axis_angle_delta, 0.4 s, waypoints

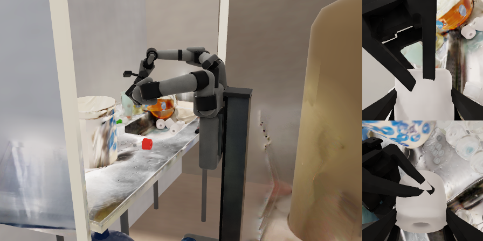R 480 -125 232, -1 75 -66, 60 -53 -60, 45. L 484 -112 223, 39 -87 -30, -75 -11 -65, 48. Base. Camera -336 1697 796, 28 -90 -34, -96 -30 0

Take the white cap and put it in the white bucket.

right position: 0.0 0.0 0.0; gripper: 3.5
left position: 0.2 0.2 0.0; rotation: 0.96 -0.08 0.25 0.4; gripper: 3.2
base: 0.0 0.0 0.0
